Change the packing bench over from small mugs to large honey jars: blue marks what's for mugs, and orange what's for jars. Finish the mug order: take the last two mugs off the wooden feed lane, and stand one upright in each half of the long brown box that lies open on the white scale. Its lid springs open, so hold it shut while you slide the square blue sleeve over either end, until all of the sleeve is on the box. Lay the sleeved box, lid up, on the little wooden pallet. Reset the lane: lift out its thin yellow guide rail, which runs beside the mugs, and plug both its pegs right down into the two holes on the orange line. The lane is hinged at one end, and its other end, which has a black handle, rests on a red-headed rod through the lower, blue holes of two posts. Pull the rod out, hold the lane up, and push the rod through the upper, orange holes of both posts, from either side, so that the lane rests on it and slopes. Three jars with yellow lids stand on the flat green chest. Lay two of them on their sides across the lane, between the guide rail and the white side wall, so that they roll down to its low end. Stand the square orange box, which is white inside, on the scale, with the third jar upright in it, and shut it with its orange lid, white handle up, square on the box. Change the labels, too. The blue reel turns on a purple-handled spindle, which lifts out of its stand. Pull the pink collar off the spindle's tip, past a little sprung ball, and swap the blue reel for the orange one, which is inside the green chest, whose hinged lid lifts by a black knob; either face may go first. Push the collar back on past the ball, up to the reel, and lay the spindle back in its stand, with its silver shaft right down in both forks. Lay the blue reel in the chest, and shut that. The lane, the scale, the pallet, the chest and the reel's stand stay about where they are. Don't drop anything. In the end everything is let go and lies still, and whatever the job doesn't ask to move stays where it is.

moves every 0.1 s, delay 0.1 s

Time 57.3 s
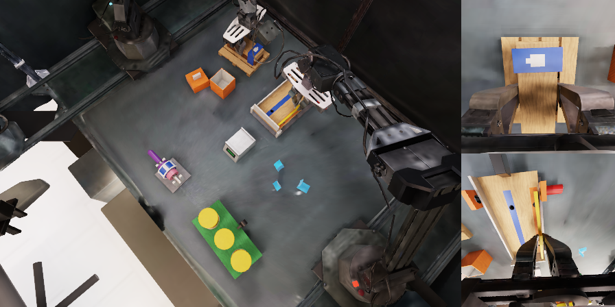C573 R549684339503600495558494419004 L511691395509599491567501575042

R501488505
R500491505
R500494505
R500495504
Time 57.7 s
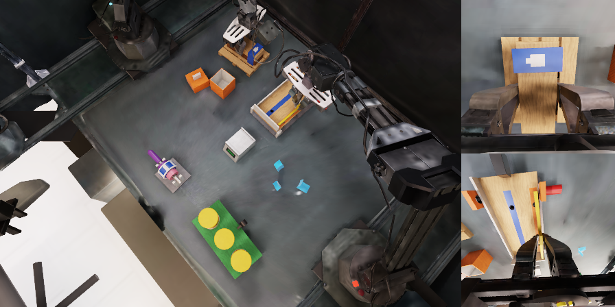C573 R549683340503600495558494419004 L511691395509599491567501575042

R501496503
R501495502
R501495501
R502495501
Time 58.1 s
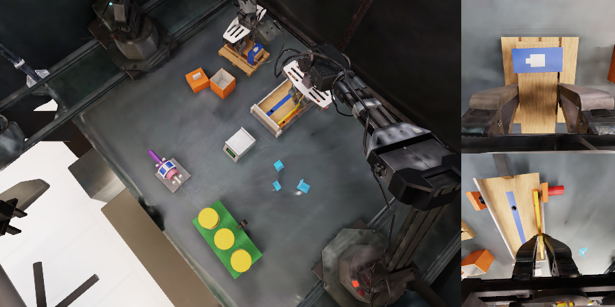C573 R549683340503600496558496419004 L511691395509599491567501575042

R502495501
R501496501
R501496501
R500496500
R500497500
R500498500
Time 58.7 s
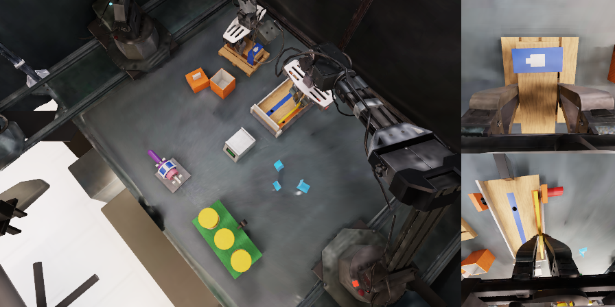C573 R549682341502600497558496419004 L511691395509599491567501575042

hold
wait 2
R501501498
R500503496
R500502498
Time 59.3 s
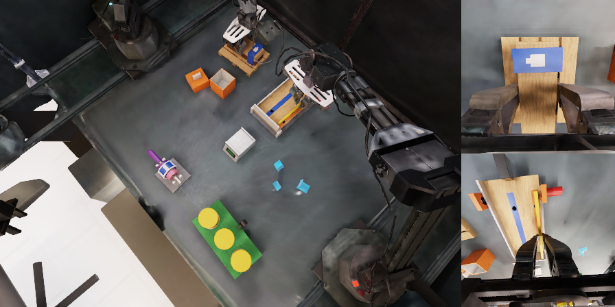C573 R549682340502600497558496419004 L511691395509599491566501575042

R500502500
hold
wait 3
R500502499
R500503499
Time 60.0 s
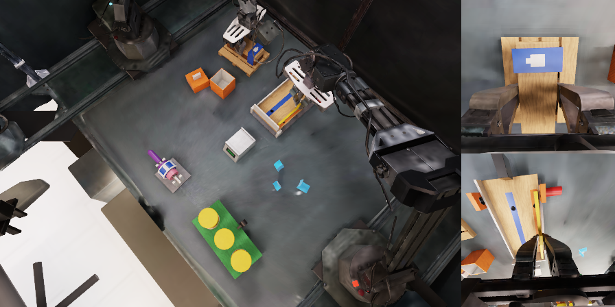C573 R549683340502600497558496419004 L511691395509599491566501575042

R499504499
R499505500
R500507499
R500509500
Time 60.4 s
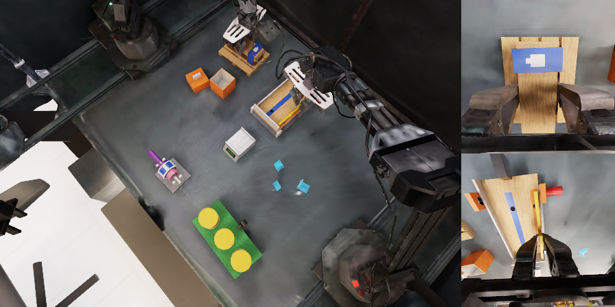C573 R549684340502600498558497419004 L511691395509599491566501575042

R499510500
R499512501
R499511500
R499508499
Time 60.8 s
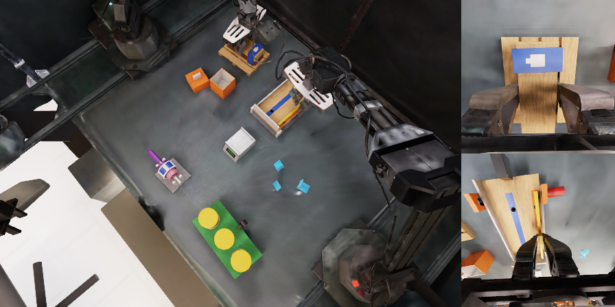C573 R549685340502600499558498419004 L511691395509599491566501575042

R499506500
R499506500
R500507499
R499506500
R499504500
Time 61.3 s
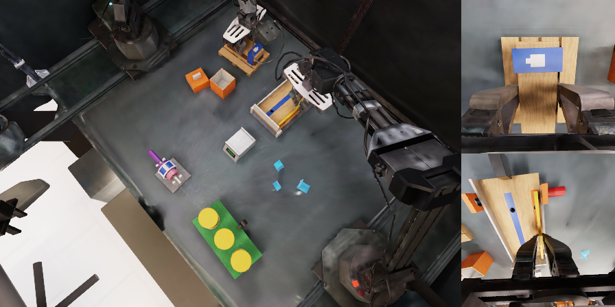C573 R549686340502600498558497419004 L511691395509599491566501575042

R499502499
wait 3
R500502499
hold
hold
R501501500500499500531 L499501499500500500516
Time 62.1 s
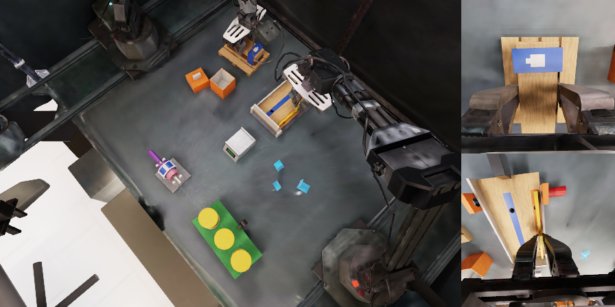C573 R549686340502600498558497419004 L511691395509599491566501575042

R500501500500499500530 L500500499500501500516
R500499500500499500521 L500500499500500500513
R500498500 L500499503
R500498501 L500499504
